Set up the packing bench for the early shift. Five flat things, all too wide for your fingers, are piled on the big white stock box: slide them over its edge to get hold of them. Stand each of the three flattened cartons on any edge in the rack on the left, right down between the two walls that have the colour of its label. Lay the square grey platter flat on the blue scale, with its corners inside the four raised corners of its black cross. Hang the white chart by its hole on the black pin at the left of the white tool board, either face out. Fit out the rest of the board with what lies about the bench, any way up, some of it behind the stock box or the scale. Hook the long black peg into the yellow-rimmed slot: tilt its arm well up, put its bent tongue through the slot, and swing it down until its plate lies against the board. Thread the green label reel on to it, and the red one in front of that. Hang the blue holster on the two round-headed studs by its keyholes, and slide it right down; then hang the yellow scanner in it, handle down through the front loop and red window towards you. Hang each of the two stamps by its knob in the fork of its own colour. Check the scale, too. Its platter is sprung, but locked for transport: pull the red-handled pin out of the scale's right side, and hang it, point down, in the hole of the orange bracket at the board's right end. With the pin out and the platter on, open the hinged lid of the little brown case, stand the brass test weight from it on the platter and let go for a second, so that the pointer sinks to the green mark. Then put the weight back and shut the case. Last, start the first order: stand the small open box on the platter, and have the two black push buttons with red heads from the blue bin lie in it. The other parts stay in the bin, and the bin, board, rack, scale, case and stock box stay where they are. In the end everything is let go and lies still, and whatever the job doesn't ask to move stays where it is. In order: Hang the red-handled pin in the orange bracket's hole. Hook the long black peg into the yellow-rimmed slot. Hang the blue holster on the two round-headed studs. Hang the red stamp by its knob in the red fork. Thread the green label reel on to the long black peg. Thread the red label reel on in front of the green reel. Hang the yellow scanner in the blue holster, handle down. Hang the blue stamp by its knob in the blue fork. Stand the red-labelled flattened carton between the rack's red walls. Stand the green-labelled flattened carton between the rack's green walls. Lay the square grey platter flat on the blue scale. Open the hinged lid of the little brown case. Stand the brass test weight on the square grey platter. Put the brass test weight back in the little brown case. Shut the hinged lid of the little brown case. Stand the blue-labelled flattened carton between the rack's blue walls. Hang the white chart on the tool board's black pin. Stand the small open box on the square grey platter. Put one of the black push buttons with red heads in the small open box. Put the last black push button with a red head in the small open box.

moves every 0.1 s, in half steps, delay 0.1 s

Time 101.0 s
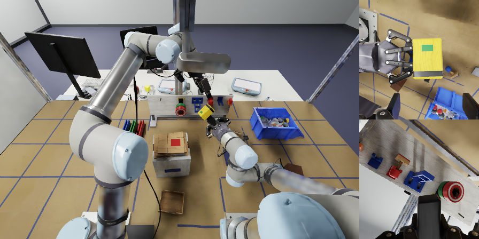C547 R544655390476533591420547462029 L535622399544587479476534591079

L508584471
L515588470
L520578474
L522568478
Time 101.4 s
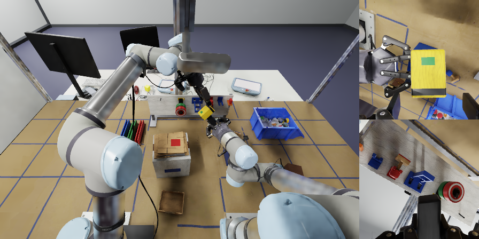C547 R544655390477533591420547462029 L536631395544587479475534591079

L522554482
L521544486
L515528492
L510518494
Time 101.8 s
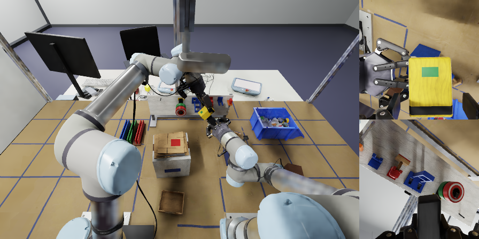C547 R544655390477533591420547462029 L538639393545587479475534591079

L506508496501500498460
L504504497501500498460
L501500498501500498460
hold
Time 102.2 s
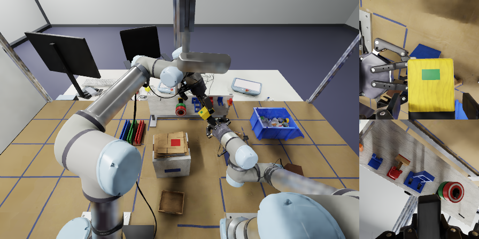C547 R544655390477533591420547462029 L539640393545587480475534591075

L498498499501500498460
L498498499500500500460
L500500500500500500460
L500500500500500500460
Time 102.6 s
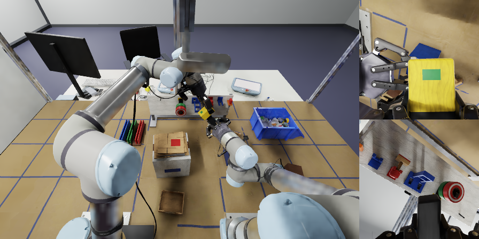C547 R544655390477533591420547462029 L539640393545587480476534591053

L500500500500500500460
hold
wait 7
R500500500500500500516
R500500500500500500516
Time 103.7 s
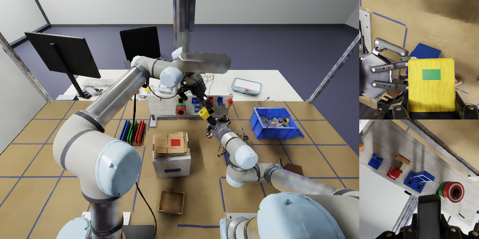C547 R544655390477533591420547462029 L539640393545587480476534591053

R500500500500500500516
R500500500500500500516
R500498500500500500513
hold
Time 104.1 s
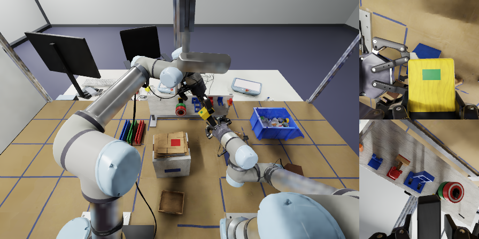C547 R544655390477534591420547462045 L539640393545587480476534591053

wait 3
R505490480
R511484461
R520474425 L495508520512528506490
R526466395 L490514542525556513490
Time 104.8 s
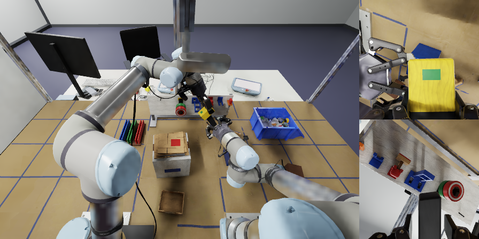C547 R545654388477533591420547462045 L539640393545587480476534591053

R523472411 L485526569541596521490
R516482432 L481534591554626527490
R509492460 L478540605562646533490
R504498479 L476542613567658536490
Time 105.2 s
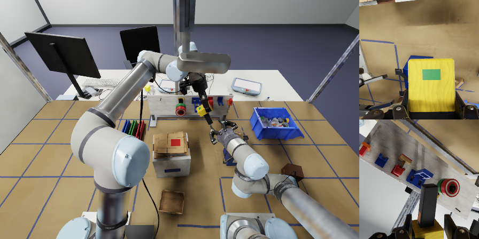C547 R548650378477533591420547462045 L538642400532593481506518598053

R503502490 L474544617569664537490
R500502496 L474544622570666538490
R501504498 L476542618568660539490
L479538617566654538490
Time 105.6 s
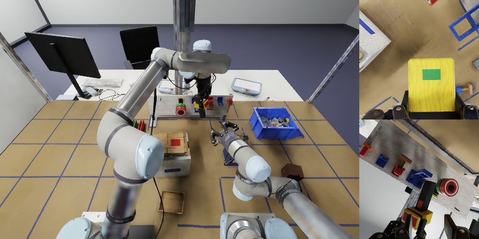C547 R548649376477533591420547462045 L534647414509599497566496575053

L484534602557636533490
L487530588550618530490
L489518566538590522490
L492512547528566516490
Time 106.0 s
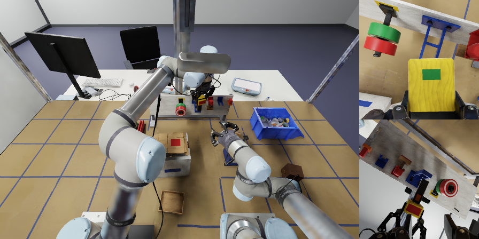C547 R548650376477534591420547462045 L532652427500598520597495524053

L494508530518542509490
L496504516511524505490
L498502508505512503490
L498502504504506502490
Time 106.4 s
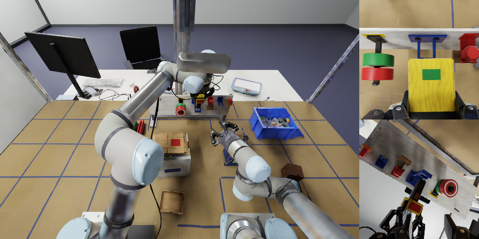C547 R548650376477534591420547462045 L531653431501596528600499502053

hold
hold
hold
hold
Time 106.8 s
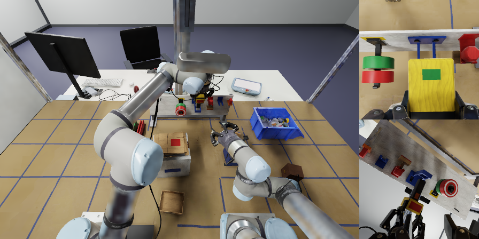C547 R548650376477534591420547462045 L531653431501596530600499500053

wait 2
L501502503
L503506504
L502512505
L502516505
L502522505
L502528505
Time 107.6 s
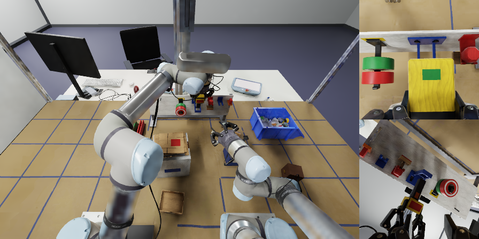C547 R548650376477533591420547462045 L531654432501595530600499500053

L500532504
L499532506
L500526504
L500520504
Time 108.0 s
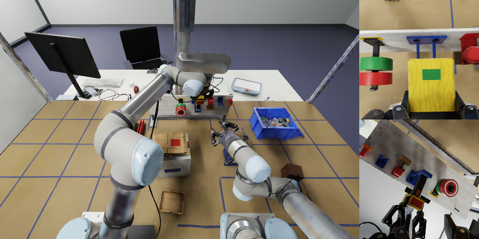C547 R548650376477533591420547462045 L531657432501595530600499500053

L500514504
L499510502
L499508502
L499504502
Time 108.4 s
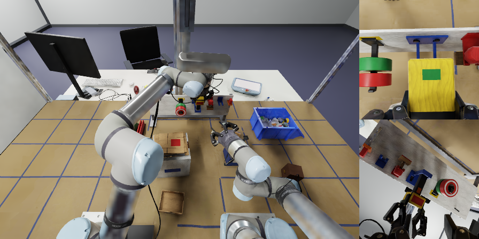C547 R548650376477533591420547462045 L531658433501595530600499500053

hold
hold
hold
hold
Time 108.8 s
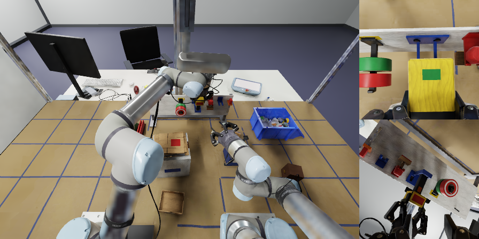C547 R548650376477533591420547462045 L531659433501596530600499500053

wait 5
L502516501
L501532503
L501552507499500502490
L500566509
L499576511
L499578511
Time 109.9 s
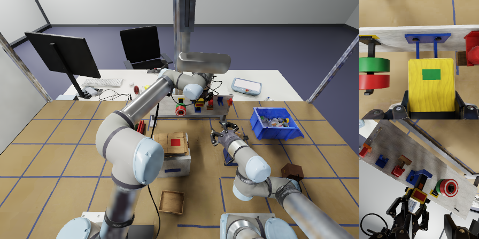C547 R548650376477533591420547462045 L531663433500596529600500500053

L499572511
L500564509
L500556509
L498552508
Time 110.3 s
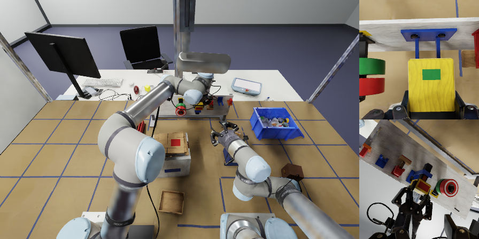C547 R548650376477533591420547462045 L531672434500596529600500500053

L499538506
L498528504
L499516502498500499516
L499510502498500499516
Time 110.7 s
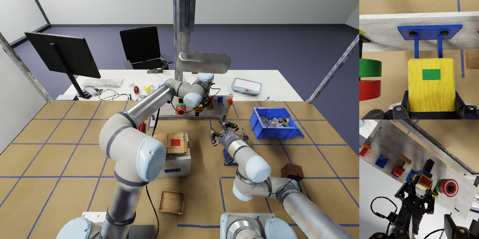C547 R548650376477533591420547462045 L531676435500596529600500500053

L500508500498500499516
L500506500500500500516
L500504500500500500516
hold
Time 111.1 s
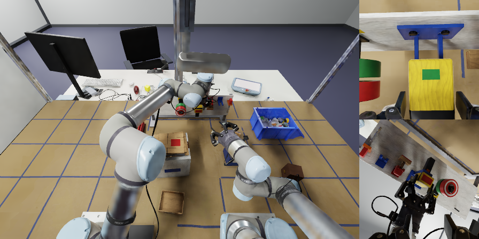C547 R548650376477533591420547462045 L531677435500596529600500500067

hold
hold
hold
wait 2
R514514512491508504526 L499478493
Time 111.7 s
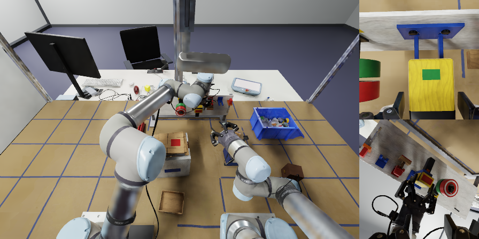C547 R548650376477533591420547462045 L531677435500596529600500500069

R530528524483514507526 L500458487
R561556549467530512526 L499420475
R587578571455542518526 L501382467
R610602592442554522515 L501398471
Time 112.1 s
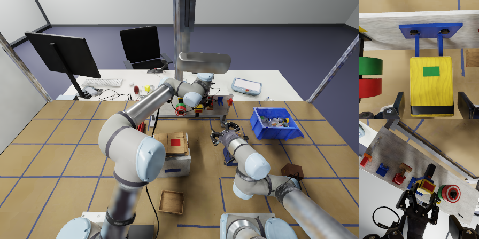C547 R551653379481539590417542464064 L531674434500596529600500500069

R627618604433562527500 L500422478
R639628611427566528500 L500452487
R644632613425570529500 L500472491
R646634614424570531500 L500482496
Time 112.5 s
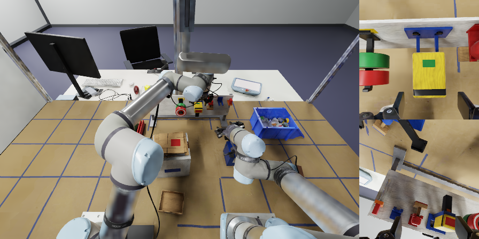C547 R566667391496561579406525476072 L531664431500596529600500500069

R648636615422572530500 L501488498
R648636615422572530500 L501490498
R646636614422572530500 L500494500
R646636614422572530500
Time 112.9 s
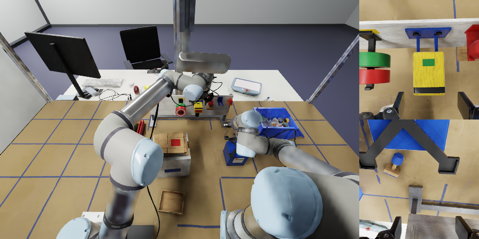C547 R583684405506584555400508500072 L531663431500596529600500500069

R646634614422572530500
R637626605427568528500
R627618598431562526500
R602594578444550521500
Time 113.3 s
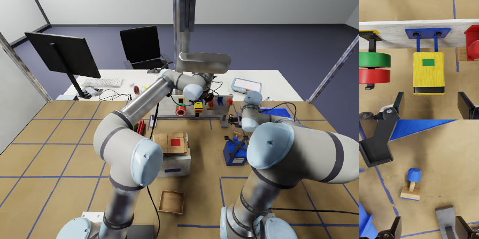C547 R600700418506597523404499528072 L531662431500596529600500500069

R579572560458538517500
R552546540472526511500
R531526523484516505500
R518514513492508503500
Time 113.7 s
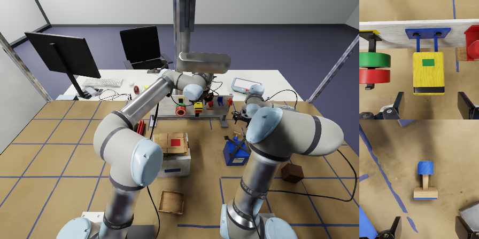C547 R610710426501600503411500545072 L531662431500596529600500500069

R510506507
R507502504
R504500502
hold
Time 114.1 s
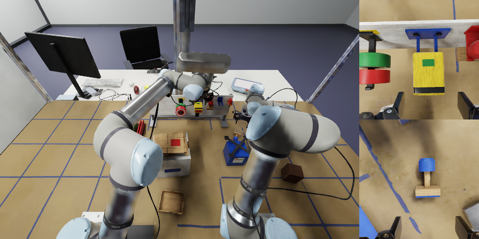C547 R611711427500600500412500547072 L531662431500596529600500500069

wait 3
R493514492
R486530484502500496500
R479554476503498495500
R472574470504498493500
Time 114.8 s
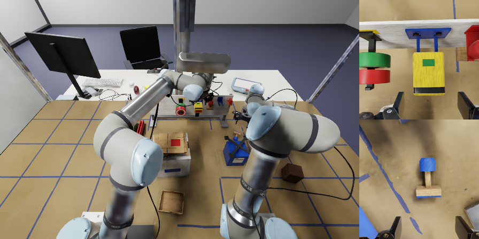C547 R611712427501600500412500547072 L531662431500596529600500500069

R475584474504498493500
R481590479503498495500
R488584485
R494574490
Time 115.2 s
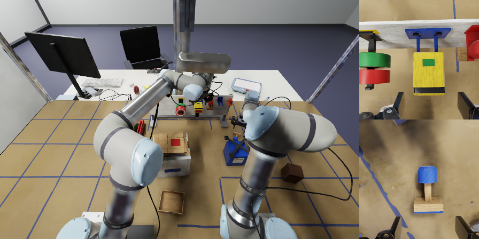C547 R609721424504600502412502547072 L531662431500596529600500500069

R496562494
R497552496
R496538498
R496524498
